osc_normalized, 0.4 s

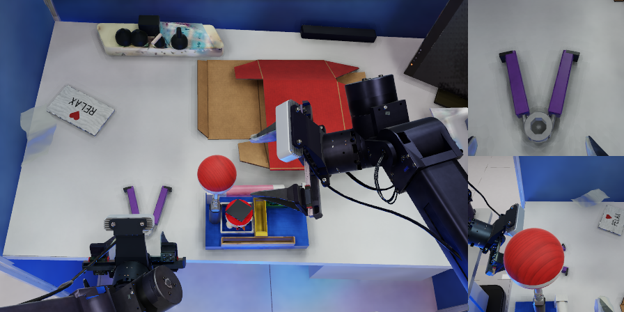R 270 -69 276, 0 90 -44, 100 -1 -1, 84. L 224 130 51, 82 1 -57, 2 -100 1, 77. Camera 6 4 868, 43 -5 -90, -1 -100 5

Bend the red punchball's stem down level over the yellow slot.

[0.000, 0.004, -0.001, 0.012, 0.000, 0.003, -0.94, 0.000, 0.000, 0.000, 0.000, 0.000, 0.000, -0.76]
